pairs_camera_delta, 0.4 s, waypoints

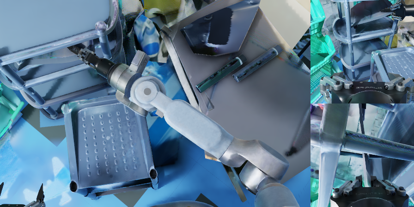R -251 -166 1142, -80 -47 38, 31 22 92, 16. L -355 213 1037, 1 -61 79, 100 3 1, 103. Camera 1260, 0 -30 -95

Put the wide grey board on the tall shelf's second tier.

R: position x=-4 y=+27 z=+39 rotation rx=-1.5 ry=-12.3 rz=+8.1 grip=-16
